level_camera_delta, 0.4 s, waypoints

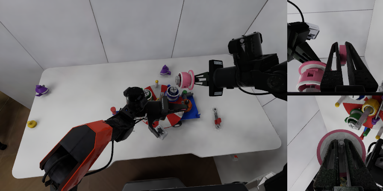R 178 411 305, -51 73 47, 2 55 -84, 7. L 136 465 226, 100 0 2, 0 100 5, 8. Camera 688, 0 86 51, 100 0 0

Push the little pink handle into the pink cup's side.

R499509487494502497493 L500486494497500498492
